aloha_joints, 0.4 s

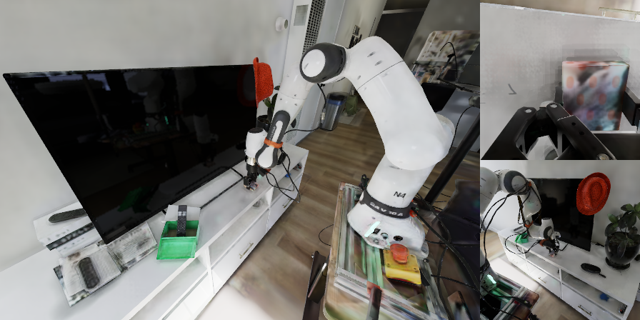R joints -19 47 3 -121 -25 170 13, 522 -122 19, 2 -2 -100, 8 100 -2, 60. Camera 199 598 678, 41 -74 -53, -86 -50 3
[-0.338, 0.812, 0.058, -2.109, -0.432, 2.964, 0.222, 0.69]

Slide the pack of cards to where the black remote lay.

[-0.415, 0.804, 0.084, -2.118, -0.434, 2.950, 0.148, 0.22]
